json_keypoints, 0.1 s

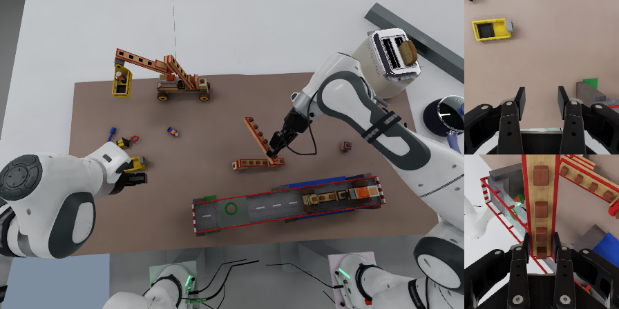R 490 -13 223, -57 50 -66, 27 -64 -72, 31. L 410 426 273, 9 -7 -99, 3 -100 8, 43. Camera 324 140 934, 23 -2 -97, -5 -100 1
{"right": {"points": [557.7, -73.0, 302.2, 482.8, 3.1, 241.8, 496.7, -29.5, 205.0]}, "left": {"points": [399.8, 435.1, 391.8, 411.3, 394.7, 275.0, 409.5, 457.8, 270.2]}}

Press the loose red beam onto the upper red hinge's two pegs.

{"right": {"points": [552.4, -75.1, 297.7, 488.5, -12.6, 217.0, 492.6, -28.1, 204.3]}, "left": {"points": [421.7, 455.1, 379.1, 425.5, 421.0, 259.8, 422.6, 485.0, 258.6]}}
